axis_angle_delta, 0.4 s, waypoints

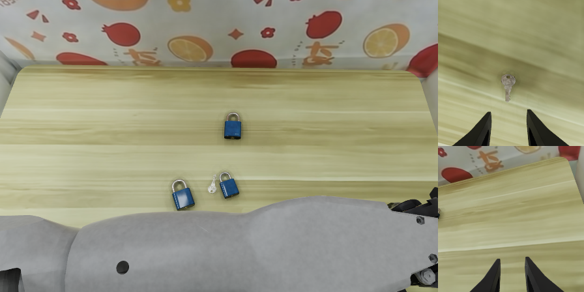R 381 -371 131, 83 20 -52, 4 -95 -30, 23. L 306 -256 47, 5 -6 -100, -34 94 -8, 33. Camera 242 -56 561, 44 2 -90, 3 -100 -1

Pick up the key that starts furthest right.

right position: -0.1 0.0 -0.1; rotation: 0.00 1.00 0.00 0.1; gripper: 2.3
left position: 0.2 0.2 -0.1; rotation: 0.38 -0.47 0.80 0.8; gripper: 3.1
